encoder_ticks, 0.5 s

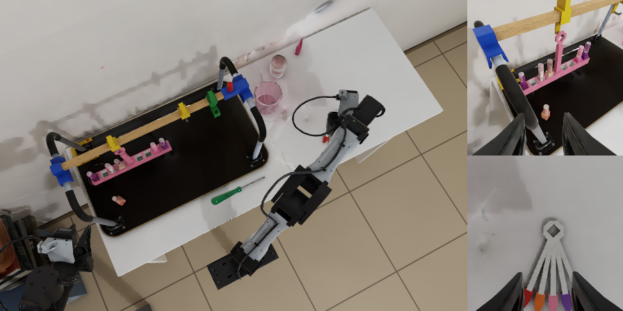R joints -67 126 106 -44 -16 -34, 247 -717 85, 40 -27 -87, -51 -86 3, 41. L joints -40 51 57 -34 -8 -4, 245 71 297, 76 -46 -46, -52 -85 0, 33. Camera 15 -224 1249, 23 -12 -97, -45 -89 0
1288,3487,3249,1546,1872,1665,41,1588,2624,2695,1664,1958,2001,33

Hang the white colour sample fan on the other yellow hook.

1301,3584,3377,1478,1888,1686,41,1588,2624,2695,1664,1958,2001,34
